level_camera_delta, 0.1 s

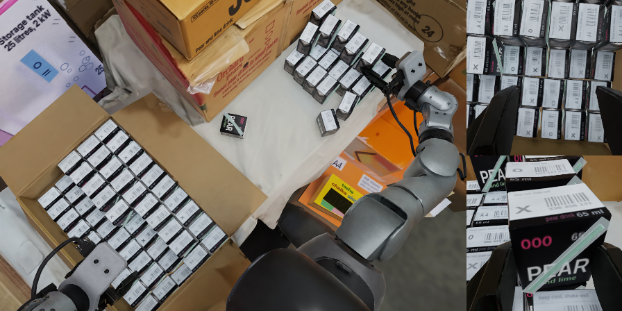R 309 758 358, -64 28 71, 74 -1 67, 43. L -189 640 -64, 33 87 37, 74 0 -67, 50. Camera 854, 0 98 19, 100 0 0

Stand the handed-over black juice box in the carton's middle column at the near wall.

R500463490501499502494 L512500518503496501499
